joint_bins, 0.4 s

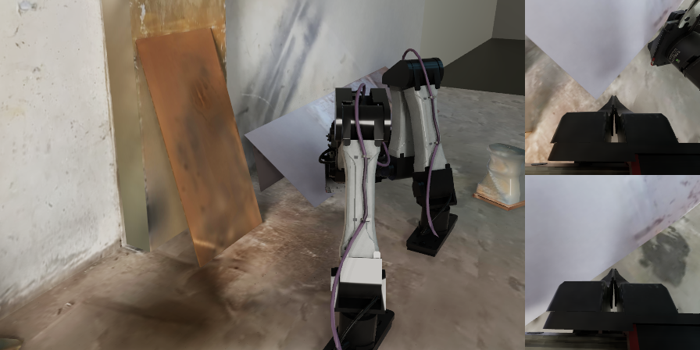R joints -40 114 17 78 -1 -1, 287 -470 4, 73 -60 -32, -63 -77 0, 0. L joints -64 121 67 30 -10 -4, 272 -252 58, 56 -72 -41, -79 -61 -1, 0. Camera -260 922 631, 50 -78 -39, -84 -54 -1

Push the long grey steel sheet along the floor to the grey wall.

128 128 128 128 128 128 0 126 140 134 132 126 127 0
